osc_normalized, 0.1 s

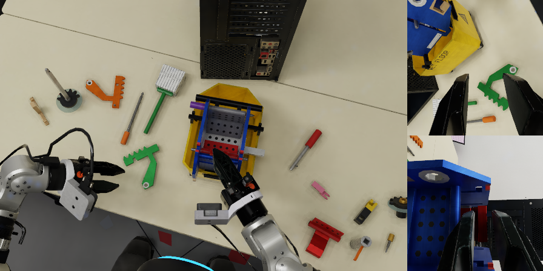R 291 12 207, 68 73 -4, 6 0 100, 17. L 211 187 139, 34 -74 -58, -70 21 -68, 33. Camera 81 -28 942, 31 10 -95, 30 -96 0

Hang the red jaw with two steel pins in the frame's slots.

[-0.008, -0.009, 0.004, 0.000, 0.000, 0.000, 0.62, 0.048, -0.011, -0.045, 0.088, 0.048, -0.016, 0.21]
